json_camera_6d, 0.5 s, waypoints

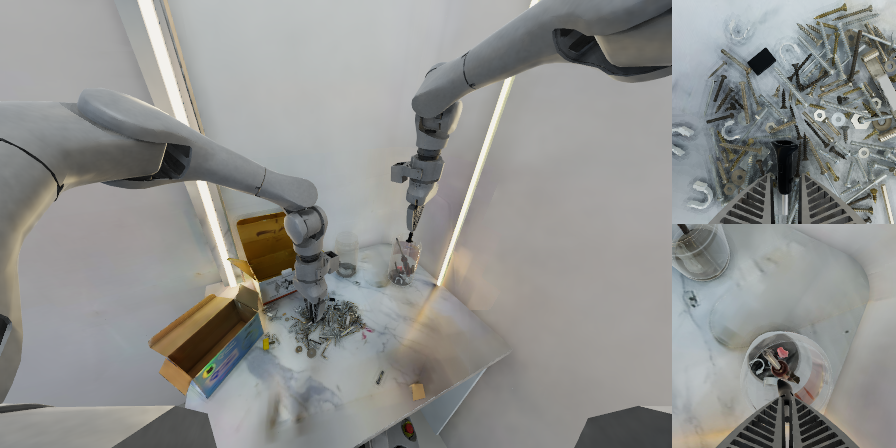R 254 11 682, 6 79 62, 71 -47 53, 4. L -69 287 643, -1 87 50, 71 36 -60, 19. Base. Camera 603, 0 -86 -51
{"right": {"position": [0.254, 0.011, 0.682], "rotation": [-0.705, -0.403, 0.583, 0.706, -0.469, 0.530], "gripper": 0.004}, "left": {"position": [-0.069, 0.287, 0.643], "rotation": [0.702, -0.353, 0.619, 0.712, 0.356, -0.605], "gripper": 0.019}, "base": [0.000, 0.000, 0.000]}

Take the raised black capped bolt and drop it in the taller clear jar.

{"right": {"position": [0.253, 0.019, 0.687], "rotation": [-0.705, -0.403, 0.584, 0.707, -0.465, 0.533], "gripper": 0.033}, "left": {"position": [-0.068, 0.292, 0.647], "rotation": [0.702, -0.355, 0.617, 0.712, 0.356, -0.606], "gripper": 0.019}, "base": [0.000, 0.000, 0.000]}
